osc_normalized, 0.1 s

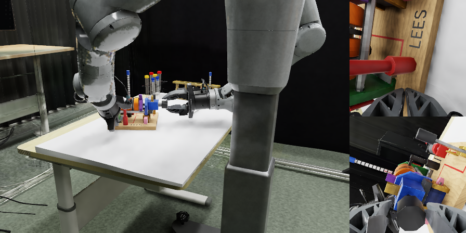R 336 -197 81, 89 45 -7, 8 -31 -95, 41. L 475 -69 26, 23 -65 -73, -46 58 -67, 0. Camera -139 736 389, 41 -85 -32, -90 -43 0

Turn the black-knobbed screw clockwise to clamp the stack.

[0.002, -0.004, 0.002, -0.273, -0.142, 0.022, -0.04, 0.000, 0.000, -0.002, 0.000, 0.000, 0.000, 1.00]
